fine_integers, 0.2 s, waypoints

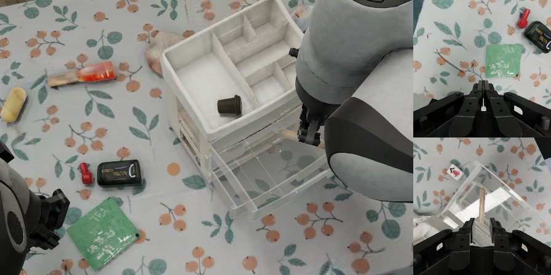R 389 -185 224, 8 -4 -100, -84 54 -9, 24. L 339 215 145, -7 -11 -99, 41 -91 7, 1. Camera 118 39 876, 39 -11 -91, -26 -97 0
38887,-18516,22382,-14835,27047,-1133,2351,33922,21548,14460,29772,6327,-1337,135

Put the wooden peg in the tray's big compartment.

38703,-18965,20894,-14725,27155,-1395,2370,33927,21545,14463,29762,6338,-1330,0
